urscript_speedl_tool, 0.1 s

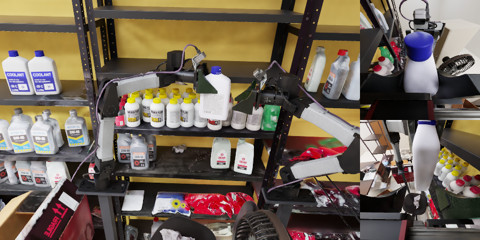R 243 414 944, -96 3 28, 28 -2 96, 86. L 159 365 979, 95 0 -30, -30 0 -95, 57. Camera 986, 1 47 88, 100 -2 0

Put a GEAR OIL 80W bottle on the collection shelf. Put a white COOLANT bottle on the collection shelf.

speedl(in_tool([0.006, -0.001, 0.098, 0.00, 0.00, 0.00]), a=5) # right
rq_move(0) # right
speedl(in_tool([0.000, 0.000, 0.000, 0.00, 0.00, 0.00]), a=5) # left
rq_move(204) # left
